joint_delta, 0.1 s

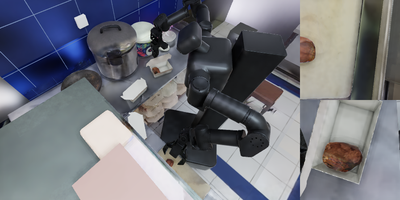R joints 88 -94 -68 -111 20 -24 64, 331 -388 169, 0 0 -100, 59 80 0, 0. L joints 90 25 26 -145 87 -5 51, 47 464 111, 21 44 -87, 90 -43 1, 95. Camera 121 708 1194, 12 -52 -84, -97 -23 0

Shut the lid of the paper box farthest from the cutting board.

R507504506472506526501500
